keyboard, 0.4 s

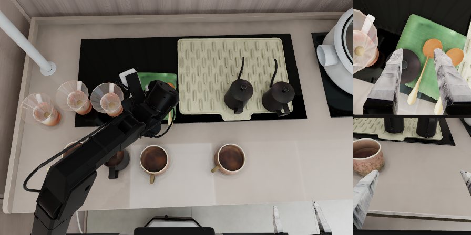R 321 717 -25, -7 17 98, 100 -4 7, 101. L -95 704 301, -20 64 74, 93 -11 35, 37. Camera 853, 1 95 30, 100 -1 0

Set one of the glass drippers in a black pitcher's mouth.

L> a49 r6 w6 i1 q2 l7
